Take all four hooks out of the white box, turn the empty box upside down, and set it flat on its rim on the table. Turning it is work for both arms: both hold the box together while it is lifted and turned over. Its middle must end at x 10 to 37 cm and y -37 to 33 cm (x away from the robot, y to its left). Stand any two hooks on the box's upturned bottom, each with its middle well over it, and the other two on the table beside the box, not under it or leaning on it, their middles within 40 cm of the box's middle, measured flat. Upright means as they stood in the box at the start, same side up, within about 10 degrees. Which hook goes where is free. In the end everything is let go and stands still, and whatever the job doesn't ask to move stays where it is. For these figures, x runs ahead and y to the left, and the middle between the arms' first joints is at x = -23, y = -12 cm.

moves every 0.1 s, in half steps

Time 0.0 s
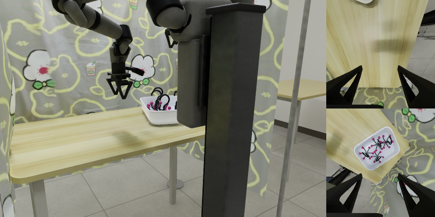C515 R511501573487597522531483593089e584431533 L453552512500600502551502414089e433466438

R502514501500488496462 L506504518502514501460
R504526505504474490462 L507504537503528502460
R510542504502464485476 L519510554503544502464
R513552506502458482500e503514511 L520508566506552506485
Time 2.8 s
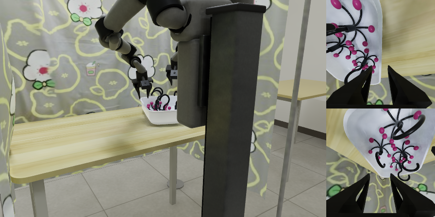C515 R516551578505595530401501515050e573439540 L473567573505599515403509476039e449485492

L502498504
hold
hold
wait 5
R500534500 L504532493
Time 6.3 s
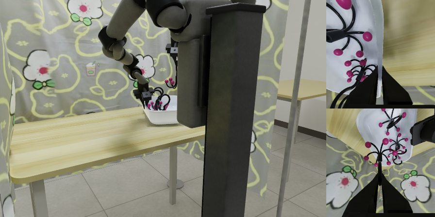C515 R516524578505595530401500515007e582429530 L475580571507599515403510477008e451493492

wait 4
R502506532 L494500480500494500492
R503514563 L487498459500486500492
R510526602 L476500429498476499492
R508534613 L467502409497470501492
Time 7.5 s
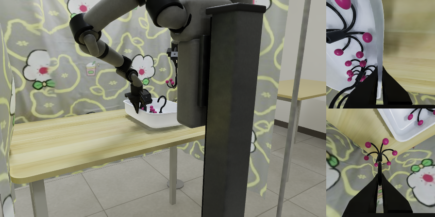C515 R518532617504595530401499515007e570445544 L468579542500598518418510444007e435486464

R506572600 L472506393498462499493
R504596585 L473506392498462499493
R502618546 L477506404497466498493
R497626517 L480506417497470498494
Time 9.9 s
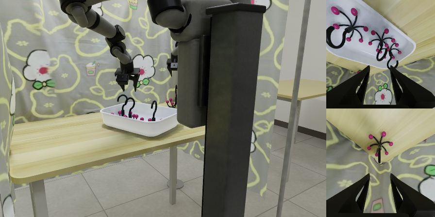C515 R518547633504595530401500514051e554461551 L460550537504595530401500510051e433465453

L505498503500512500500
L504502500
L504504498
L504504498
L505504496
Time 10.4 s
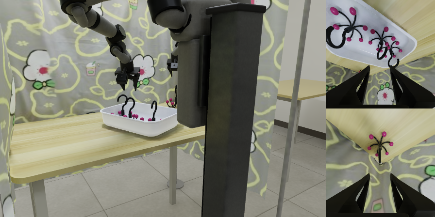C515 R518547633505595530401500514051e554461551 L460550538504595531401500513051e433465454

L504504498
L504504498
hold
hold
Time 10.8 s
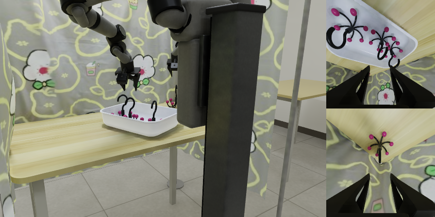C515 R518547633505595530401500514051e554461551 L461550538505595530401500514051e433466454

hold
L493534503
L489568507
L496578502
L508564498
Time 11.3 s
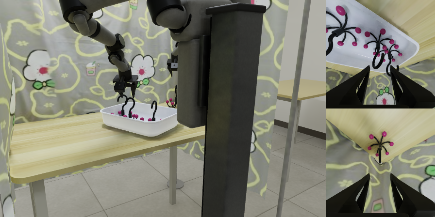C515 R518547633505595530401500514051e554461551 L458560539503595531401499514051e433471456

L510534499499502497460
L506512501501500498460
L507504500501500498463
L504502500501500498483
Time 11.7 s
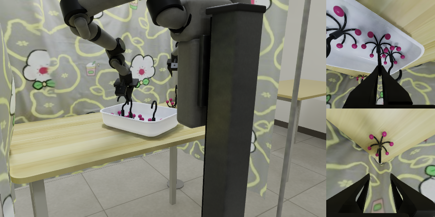C515 R518547633505595530401500514051e554461551 L459563539504595530401500514008e433474457

L503502499501500498492
L504502500501500498492
L503500499500500500492
L507488504
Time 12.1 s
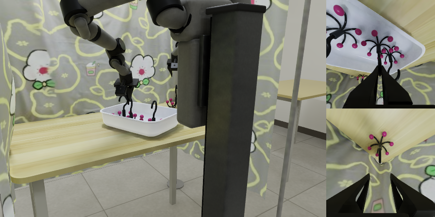C515 R518547633505595530401500514051e554461551 L459563539505595531401500514008e433473457

L513478510
L512456507
L504438505
L497418501
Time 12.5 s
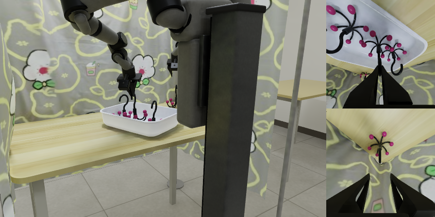C515 R518547633505595530401500514051e554461551 L463555539507595529401503515008e433469457

L487406502
L488410504
L489424503
L492460498
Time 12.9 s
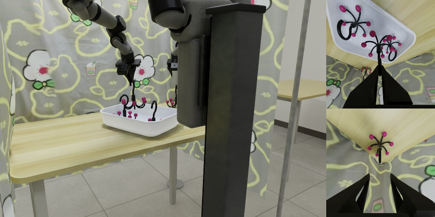C515 R518547633505595530401500514051e554461551 L462540540506595530401502515008e434461455

L494484499
L494496499
L495498497
L495498497
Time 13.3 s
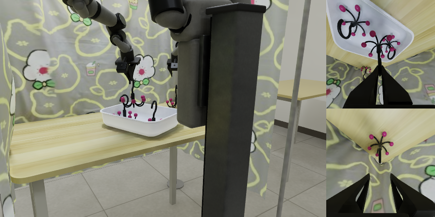C515 R518547633505595530401500514051e554461551 L461539540505595530401501515008e434460455

L497498498
hold
hold
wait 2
R492500467 L496462502500492500493
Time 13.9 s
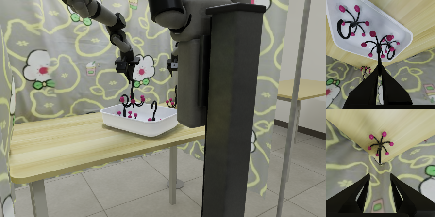C515 R518547632505595530401501514051e555460551 L461538539506595529401502514008e434458454

R483502433500496500500 L491426504500486500493
R471496402 L455404524503472502493
R463482395504496505500 L425406538502458504493
R464484384503494502500 L395458545500448504493
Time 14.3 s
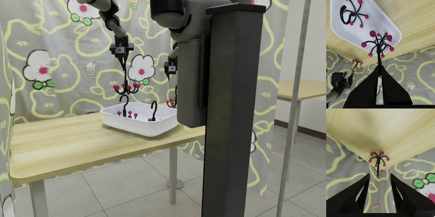C515 R513550610504595530400501510051e564450547 L451523544498596529400501490008e437451454

R464488384 L391498555501448503493
R463488381502496501500 L392530558503448499493
R463490381502494501500 L393540556501448498493
R465492382502494501500 L395544555501446498493
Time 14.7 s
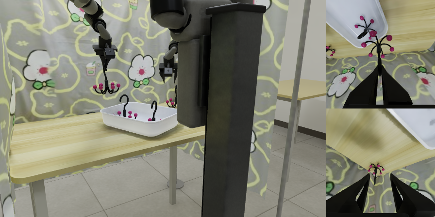C515 R506549585503595530400501506051e566442543 L426526554485595527411499454008e437454462

R464494379 L402542557501448498493
R461496377502494501500 L417560550501450498493
R458498373502492501500 L429578543500450500493
R462500375500494500500 L461608530499464497493
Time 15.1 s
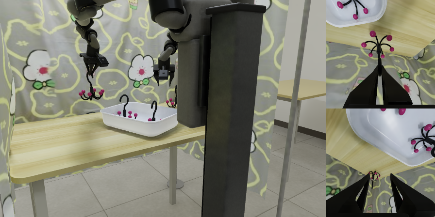C515 R500549563501595531400500503051e563439541 L409535562477595521431499428008e438462472

R463500374500494500500 L483626520499480497493
R460498374500492500500e436492486 L496620510498492499493
R458498373502492501500e426496483 L505600508
R461498391502492501500 L508564510
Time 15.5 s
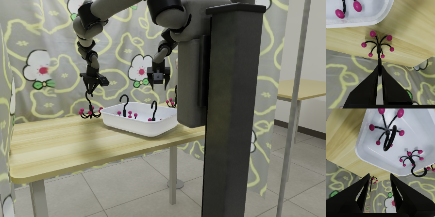C515 R493549535501595531400501499051e550438538 L407560562476596516438498422008e439475479

R467500405499492502500 L506538513
R477502430 L502516513504500500519
R486504447 L501506510504500500519
R490502470 L499470509504500500540
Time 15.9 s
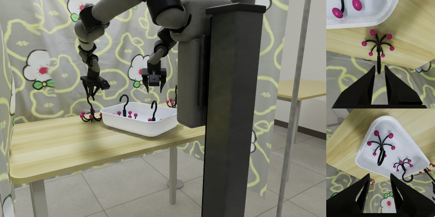C515 R488550523499595531400500497051e542440537 L407563563477596517438499422030e439477480

R496500488 L499440506503500502528
L519430500502484497516
L537434493500466493500
L559470487496456488500
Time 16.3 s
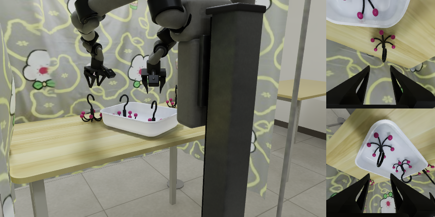C515 R488550522499595531400500496051e541441537 L414549564479596516451503413051e438471475

L562492484497452486500
L565508482497450486500
L565506482497450486500
L566502484497450486500
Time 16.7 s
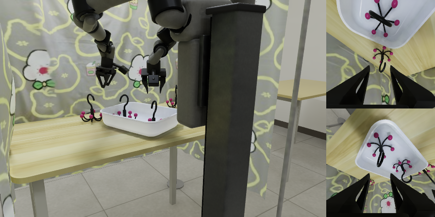C515 R488550522499595530400500497051e541441537 L428550561486599507485505401051e437469472

L569502484495450485500
L569504484495452485500
L568502488497452486500
L565502490498460487500
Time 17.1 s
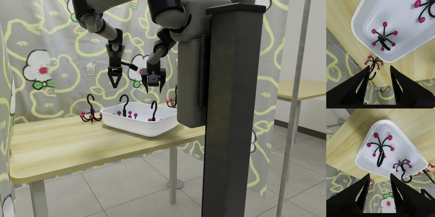C515 R488550522499595530400500497051e541441537 L441549558495600501521502402051e437470472

L561504493497466489500
L544506494498474492500
L534504498499482494500
L520506498499490497500
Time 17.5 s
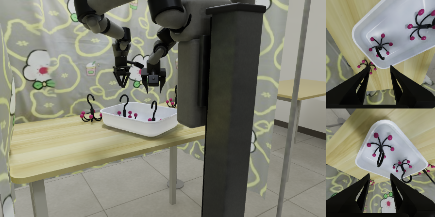C515 R488550522499595530400500497051e541441537 L449549556500600499536499407051e438470474

L508504502
L503504502
L503504502
L502504501
L503504502
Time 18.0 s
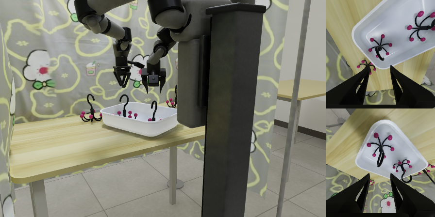C515 R488550522499595530400500497051e541441537 L449549557501600499537499407051e438471474

L502504504
hold
hold
hold
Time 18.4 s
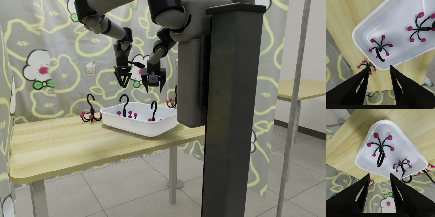C515 R488550522499595530400500497051e541442537 L450549557501600499537499407051e438471474

hold
R499536497 L500524500
R500570493 L503548499
R502578492 L505564496
R498562492 L503564495
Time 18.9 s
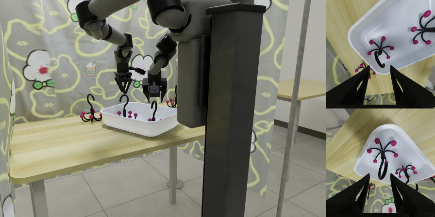C515 R489561521501596530400502498051e536450539 L450558557501600499538499408051e438476475

R493532500 L500548500
R497512501 L500536500
R494500501503498502460 L502518501502504501460
R495498504503498502460 L502508501500504500460
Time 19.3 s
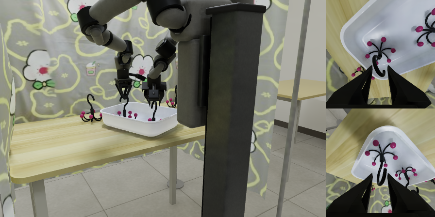C515 R489564520500595530400501498026e534453539 L450564557501600499538499408027e439479476

R496500502502498501463 L499500502500504500462
R501502503500498500484 L499500502499502502483
R501500503500500500492 L499500502499502502492
R500500500500500500492 L499500502499502502492
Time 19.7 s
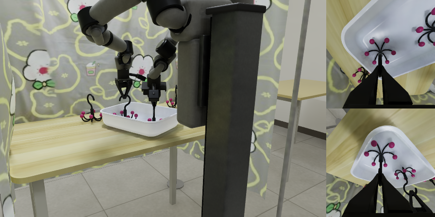C515 R489564520500595531400501497008e534452539 L451564557501600500538500407008e439479476

R500500500500500500492 L498500499500500500492
R500472500 L497472498
R500444500 L498442499
R499408502 L498408499
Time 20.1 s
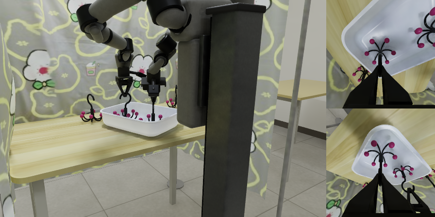C515 R488557520498595530400500496008e537447538 L452559556501600498536498407008e438476475

R502394504 L494386501
R503404507e550416465 L491394504
R502422508e544432466 L492414502
R504458505 L498456496
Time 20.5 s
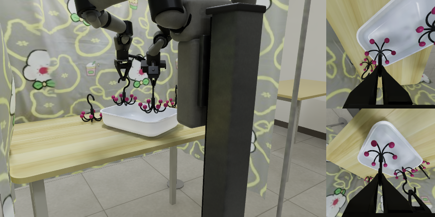C515 R488540521498595531400499496008e545433533 L450541557500600500536500407008e438467473

R503484502 L500484496
R506500499 L500498496
R505502496 L500498496
R505500496 L499500494
R505500496 L500500496
R503502495 L499498497
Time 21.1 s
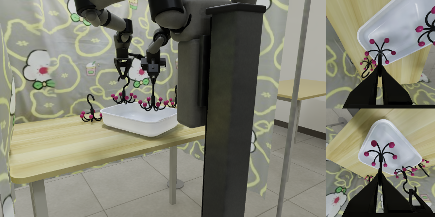C515 R488539521499595531400500497008e546432532 L450540557500600499537499407008e438466473

hold
hold
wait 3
R499500537 L469500481500488500492
R497500573500504500493 L440500461500474500492
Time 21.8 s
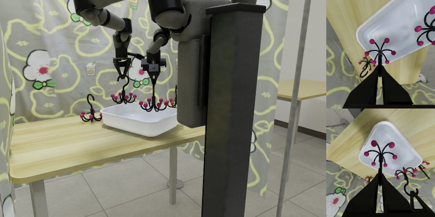C515 R488539523500596529400501496008e548432533 L448539554501600499542498409008e437465470

R495496622502508501493 L398502440501460503492
R491494640503508502493 L379502433501454503492
R495498645502510501493 L375502428501450503492
R496500643502508501493 L375502428501450503492
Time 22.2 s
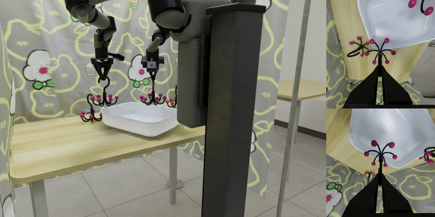C515 R487539550501595530400501502008e555433536 L426539541502600499568498427008e434464460

R497502642502508501493 L376518426501452503492
R498502640500508500493e500524519 L378530427501452503492
R496500641500508500493e490530520 L406570442501462503492
R492498638502506501493 L435600457499474502492
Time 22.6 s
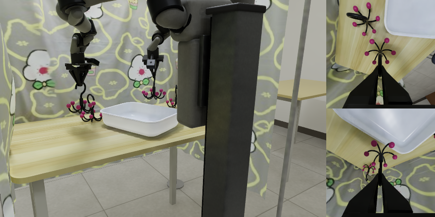C515 R486538579503595530400500508008e555439540 L405546529500600500587500450008e432467453

R491504633500504500493 L476610478498490499492
R495508633500506500493 L499598494
R496520632501508498493 L507564511
R497534627501506498493 L502540515
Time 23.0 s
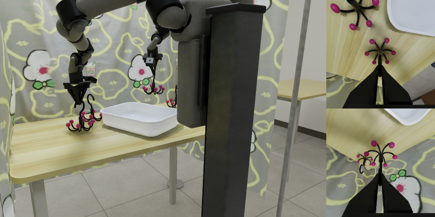C515 R485538607504595531401499513008e549451545 L404564525503600497588496453008e431476454

R496576591 L493516512504502505518
R497608559497502498493 L494508510502502504518
R492616516 L498474508502502501540
R490600494 L498444508502502501529
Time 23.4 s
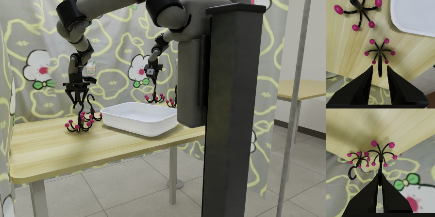C515 R485556619506595530401501516008e537467547 L404563526502600498588497453042e431476453

R489566491 L515426502514504492540
R495544497 L525422494527502486539
R497522501502498501519 L535452482538502481526
R501508503502498501519 L542480474540502477509
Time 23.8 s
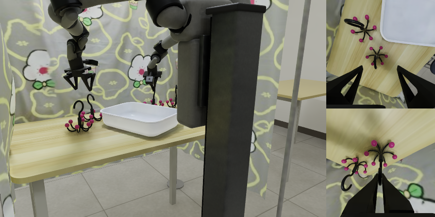C515 R484564618505595530401500515017e534472546 L411548528515597520587497450086e431467441

R499470502502498501515 L559502466540504473500
R501438503 L564504464540502473500
R505432491486508508475 L568500466542500474500
R514448481471516513475 L575504466542500474500
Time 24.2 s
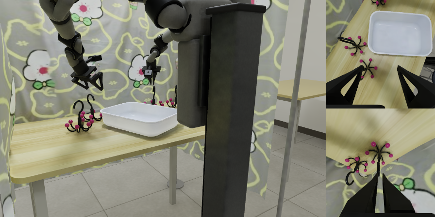C515 R483555615501597522401498516006e538468547 L426546523534581547584496446087e434461427

R520490463460518515488 L578524466541502471500
R519518453455518517500 L577538467541502471500
R516532447452518517500 L570560470540500473500
R520536449455518517500 L562578472538500472500
